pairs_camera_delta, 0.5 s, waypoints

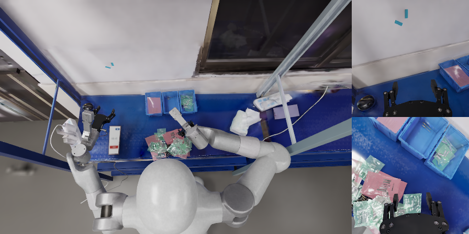R 47 56 1107, -18 -13 98, 73 -68 4, 59. L -358 -35 1051, 20 -78 60, 98 20 -7, 71. Camera 1163, 0 -36 -93

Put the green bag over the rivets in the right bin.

R: position x=-59 y=+120 z=-13 rotation rx=-4.7 ry=+4.3 rz=-9.6 grip=-1
